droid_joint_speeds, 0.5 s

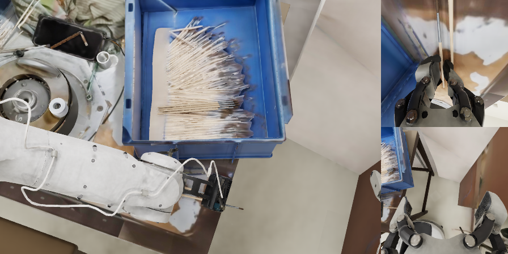R joints -68 -40 80 -134 -50 31 76, 455 -249 290, 79 11 -60, 14 -99 1, 120. L joints 2 -60 30 -100 37 -1 -54, 384 136 11, 26 0 -97, -97 -4 -26, 3. Camera 179 22 1008, 32 11 -94, 33 -95 0

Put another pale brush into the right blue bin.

[0.00, 0.00, 0.00, 0.00, 0.00, 0.00, 0.00, 0.00, -0.16, 0.10, -0.07, -0.25, -0.12, 0.03, -0.18, 1.00]
